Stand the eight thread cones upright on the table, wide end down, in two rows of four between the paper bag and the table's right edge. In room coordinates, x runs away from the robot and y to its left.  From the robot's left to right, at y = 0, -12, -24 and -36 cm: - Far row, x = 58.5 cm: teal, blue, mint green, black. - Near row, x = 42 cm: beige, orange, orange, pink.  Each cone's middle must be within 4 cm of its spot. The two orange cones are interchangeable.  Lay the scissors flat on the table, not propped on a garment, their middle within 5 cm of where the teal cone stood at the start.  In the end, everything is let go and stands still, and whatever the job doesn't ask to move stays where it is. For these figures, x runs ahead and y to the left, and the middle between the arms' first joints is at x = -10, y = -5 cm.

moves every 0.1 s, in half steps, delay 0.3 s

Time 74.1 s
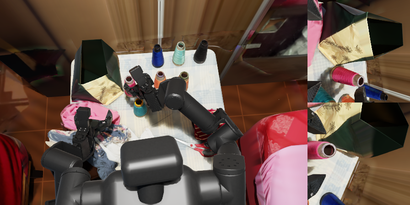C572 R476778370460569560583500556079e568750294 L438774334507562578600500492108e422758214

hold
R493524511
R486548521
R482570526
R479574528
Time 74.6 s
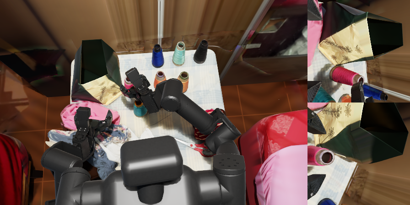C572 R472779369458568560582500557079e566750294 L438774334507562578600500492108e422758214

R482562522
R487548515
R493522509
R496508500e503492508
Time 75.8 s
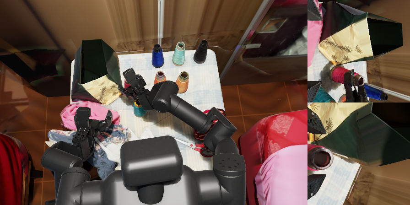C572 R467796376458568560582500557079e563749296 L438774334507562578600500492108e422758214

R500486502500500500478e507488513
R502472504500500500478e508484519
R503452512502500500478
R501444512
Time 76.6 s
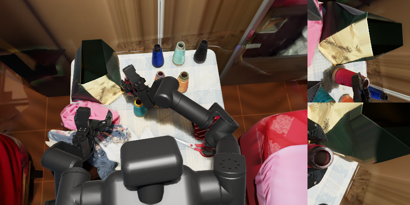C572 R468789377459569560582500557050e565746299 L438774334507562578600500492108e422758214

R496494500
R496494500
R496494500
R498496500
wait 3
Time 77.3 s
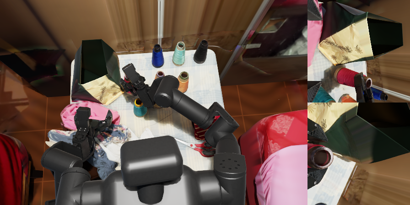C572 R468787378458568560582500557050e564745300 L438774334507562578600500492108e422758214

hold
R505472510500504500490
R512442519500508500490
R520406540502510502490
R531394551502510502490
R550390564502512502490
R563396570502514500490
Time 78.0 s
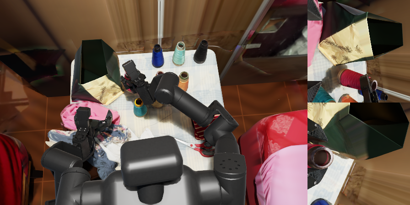C572 R470780379461569561584500554050e563743302 L438774334507562578600500492108e422758214

R581406571502514500490
R593414570502514500490e541444534
R611432564500516500490e557448525
R620440559502516500490
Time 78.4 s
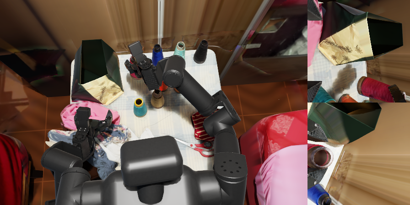C572 R478762389464569563587500549050e563737308 L438774334507562578600500492108e422758214

R631458544502514498490
R636470533500514498490
R638488519500514500490
R639500509500514500490
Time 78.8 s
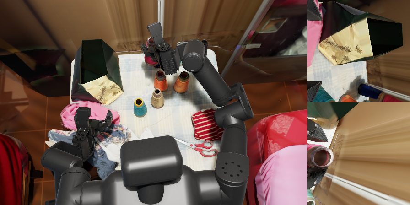C572 R497748401470568567591501541050e572728313 L438774334507562578600500492108e422758214

R640526491500514500490
R635538481500514500490
R628558468498514498490
R621568458498514498490
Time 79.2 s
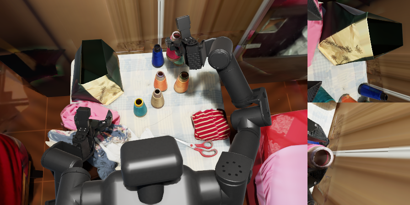C572 R527744405477568570595501531050e589725307 L438774334507562578600500492108e422758214

R604586448498514498490
R595598443498514498490
R573616441498512498490
R563624442498514498490
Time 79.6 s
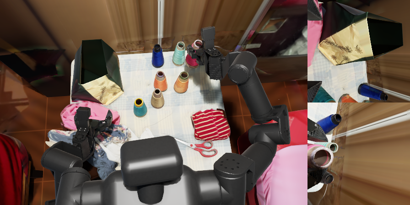C572 R548752400482568571597501524050e603728295 L438774334507562578600500492108e422758214

R537626448496512498490
R524620458496510498490
R509598471496506500490
R506586477496504500490e481532472
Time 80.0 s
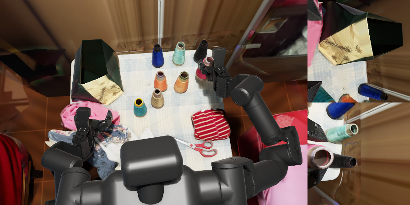C572 R565774390490567574599500513050e612734274 L438774334507562578600500492108e422758214

R505560489e482526482
R501544492
R504522498
R502514496
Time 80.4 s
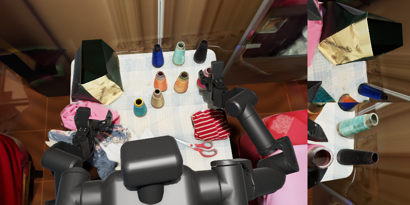C572 R567791385493568573600500509050e610739267 L438774334507562578600500492108e422758214

R502506498
R502506498
R502506498
R502506498
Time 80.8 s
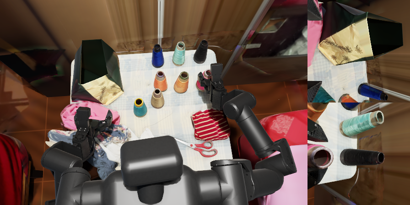C572 R567795385493568573600500509050e609741266 L438774334507562578600500492108e422758214

R502504500
hold
hold
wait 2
R500500500500500500530
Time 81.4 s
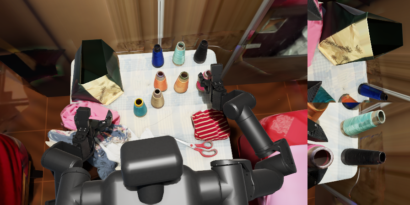C572 R567796384494568573600500509050e609741265 L438774334507562578600500492108e422758214

R500500500500500500530
R500500500500500500526
R500500500500500500512
R500476498
R500454496
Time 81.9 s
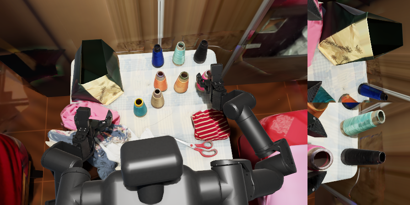C572 R567796384494568573600500509068e609741265 L438774334507562578600500492108e422758214

R499428488502496500500
R498420478502492500500
R478436458504488500500
R456456444504486500500
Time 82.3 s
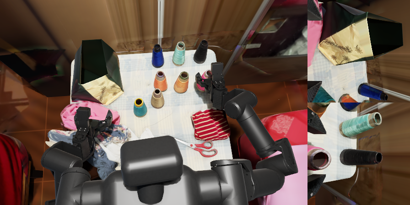C572 R567792384494568573600500508079e610740266 L438774334507562578600500492108e422758214

R419480429502482502500e499510468
R399486427502478502500e487524473
R381494429502476502500
R379494435504478502500
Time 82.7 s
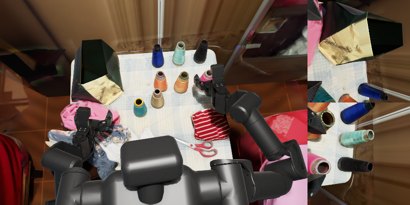C572 R562779377488567574599501516079e615735262 L438774334507562578600500492108e422758214

R372498438504476504500
R370496442504476504500
R370498446504476502500
R368498446504476502500e437550516
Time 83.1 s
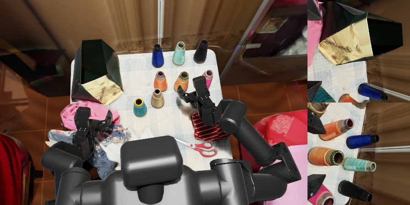C572 R538777362475564573595501532079e610741260 L438774334507562578600500492108e422758214

R368500446504476502500e431550515
R369498448502476504500
R383502453502478504500
R398504458504482502500
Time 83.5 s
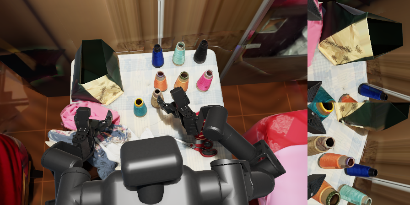C572 R513777352463562570589500546079e601749262 L438774334507562578600500492108e422758214

R420510461502486502500
R434510466500486502500
R466508483500492500500
R487504493e485508495
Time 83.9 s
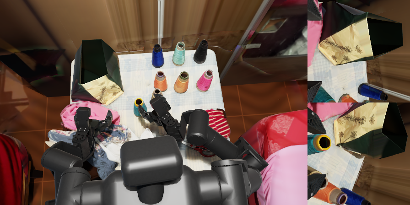C572 R491777343453559566582500558079e590755266 L438774334507562578600500492108e422758214

Re491506491
hold
hold
hold
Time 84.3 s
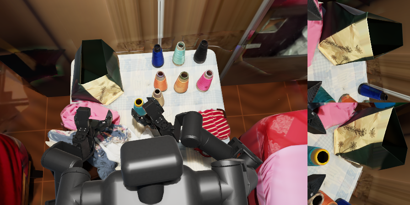C572 R485778341450558564579500562079e586757266 L438774334507562578600500492108e422758214

R495524509
R488548519
R482572522
R478576526
R482564520
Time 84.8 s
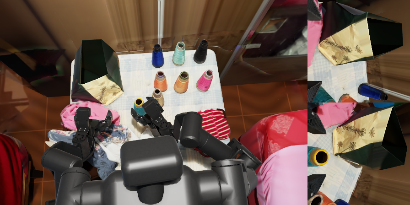C572 R484779341450558564579500562079e586757266 L438774334507562578600500492108e422758214

R487548515
R493524507e487506495
R496510502e491506493
hold
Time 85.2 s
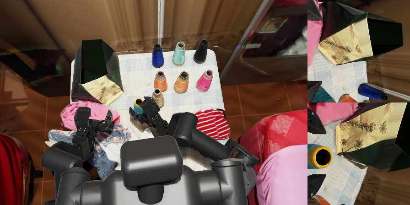C572 R480793347450558564579500562079e584758266 L438774334507562578600500492108e422758214

hold
hold
hold
R502502500500502500460
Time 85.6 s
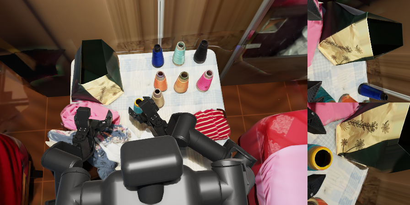C572 R479795347450558564579500562079e583758266 L438774334507562578600500492108e422758214

R502502500500502500460
R500500500500500500460
R500498502500500500473
R498484504500500500476
R495470509500500500476
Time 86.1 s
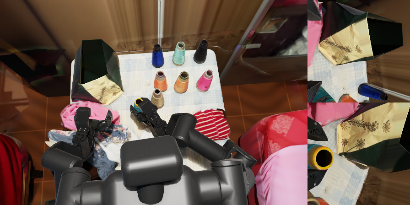C572 R480795347450559564579500561054e583759266 L438774334507562578600500492108e422758214

R488458525502502502476
R486452542
R491470531
R498486516
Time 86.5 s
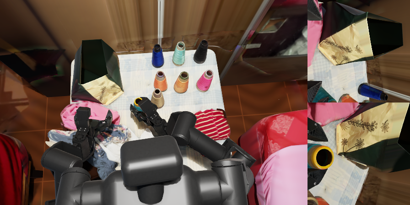C572 R479793348451560563579500561052e581759267 L438774334507562578600500492108e422758214

hold
R498496500
R498496500
hold
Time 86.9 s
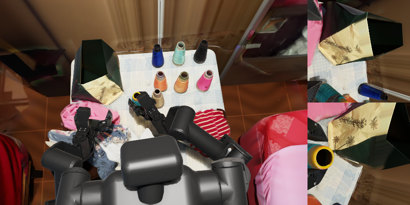C572 R478788353451559564580500561052e579759270 L438774334507562578600500492108e422758214

hold
R493486529500504500490
R488476559
R486470604500508500490
R488474628500512500490
R485478642502514502490
R488486646502512500490
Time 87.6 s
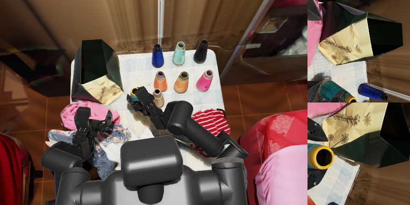C572 R476786360452559565581500559052e573758276 L438774334507562578600500492108e422758214

R492498647502512500490
R494504649502514500490
R499520633500512498490
R497528619500510498490e448438565
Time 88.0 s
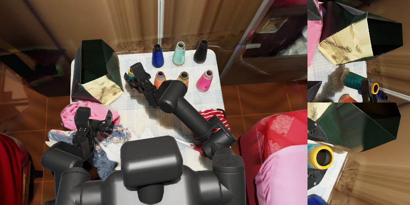C572 R473783387457559569585501552052e562752291 L438774334507562578600500492108e422758214

R502538588500508498490e461448550
R504542562
R503540532
R504532516
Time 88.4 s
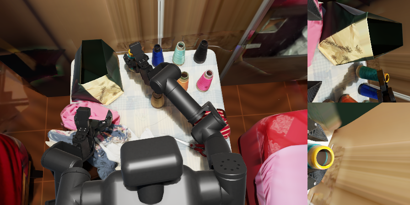C572 R472788412463558572589501545052e551743303 L438774334507562578600500492108e422758214

R501518506
R500508502
hold
hold
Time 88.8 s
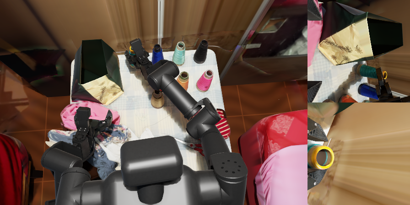C572 R473794419464559572590501545052e546738307 L438774334507562578600500492108e422758214

hold
R502500500500502500528
R502500500500502500528
R500502498500500500525
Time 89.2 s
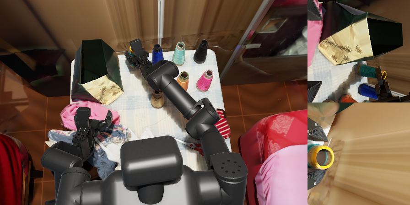C572 R473795419464559572590501545052e546738307 L438774334507562578600500492108e422758214

R500504498500500500511
R510490479e538504502
R518476460e564514496
R536462436502496498500
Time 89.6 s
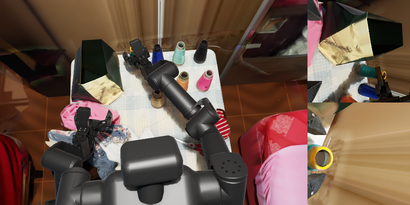C572 R473795419464559573590500544078e547738306 L438774334507562578600500492108e422758214

R542454414500494500500
R556456394500492500500
R561456386500490500500
R567466379500490500500
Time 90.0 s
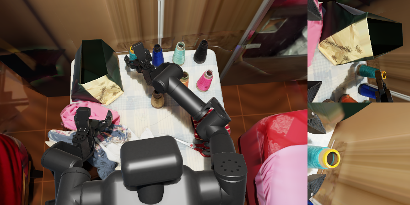C572 R476790412464559573590500544079e556741305 L438774334507562578600500492108e422758214

R569470379500490500500
R571484377500490498500
R571490377500490498500e592506407
R563500383500492500500e581500406
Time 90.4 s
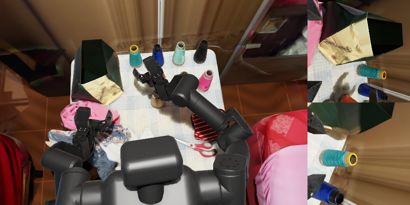C572 R489780387459558570586501551079e579746293 L438774334507562578600500492108e422758214

R558504394500494500500
R546508415498494498500
R535508428
R520506462
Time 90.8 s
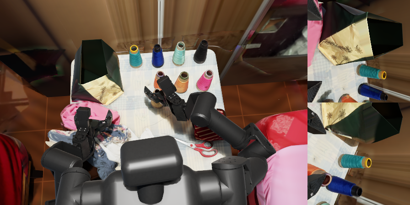C572 R501777364454558567583500556079e597746277 L438774334507562578600500492108e422758214

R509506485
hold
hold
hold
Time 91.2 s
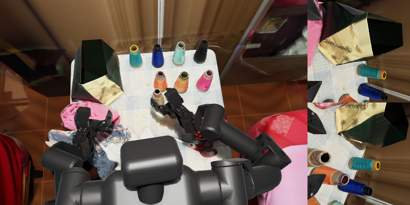C572 R507778352453559566581501558079e606743268 L438774334507562578600500492108e422758214

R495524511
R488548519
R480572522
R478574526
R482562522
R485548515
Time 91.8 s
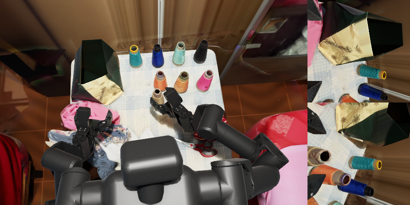C572 R506782355453558566582500558079e605744268 L438774334507562578600500492108e422758214

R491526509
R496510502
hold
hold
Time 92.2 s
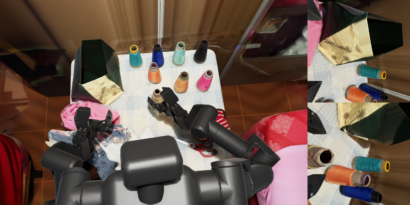C572 R503795359453559566582500558079e600748269 L438774334507562578600500492108e422758214

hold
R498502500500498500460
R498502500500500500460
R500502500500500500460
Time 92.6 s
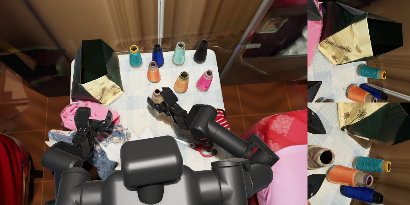C572 R502795360453559566582500558079e600748269 L438774334507562578600500492108e422758214

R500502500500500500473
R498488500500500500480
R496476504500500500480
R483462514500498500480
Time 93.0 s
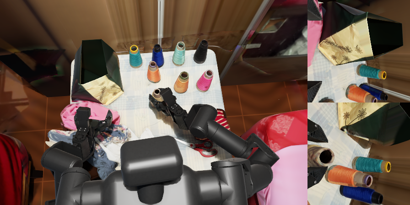C572 R502795360453559566581500558048e599748269 L438774334507562578600500492108e422758214

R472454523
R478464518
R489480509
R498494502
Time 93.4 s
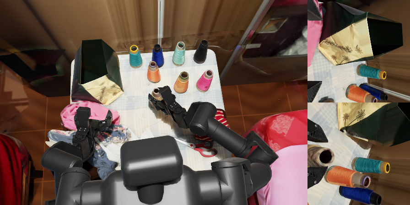C572 R501792360453560565581500558048e598748271 L438774334507562578600500492108e422758214

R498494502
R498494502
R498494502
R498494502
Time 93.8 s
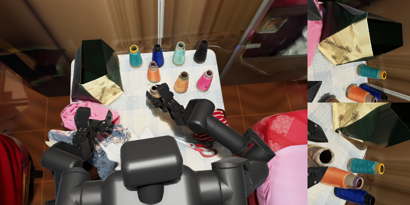C572 R499789362453560565581500559048e596749274 L438774334507562578600500492108e422758214

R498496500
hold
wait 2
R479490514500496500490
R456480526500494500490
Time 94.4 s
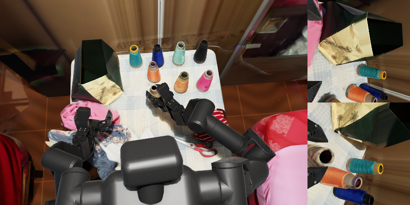C572 R499789362453559565581500559048e596749274 L438774334507562578600500492108e422758214

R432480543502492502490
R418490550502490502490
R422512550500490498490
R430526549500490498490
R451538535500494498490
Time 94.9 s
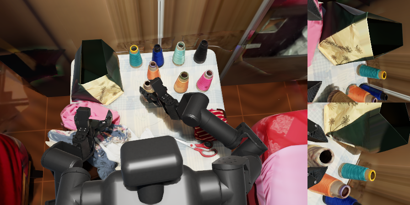C572 R491786367450559564579501562048e590750280 L438774334507562578600500492108e422758214

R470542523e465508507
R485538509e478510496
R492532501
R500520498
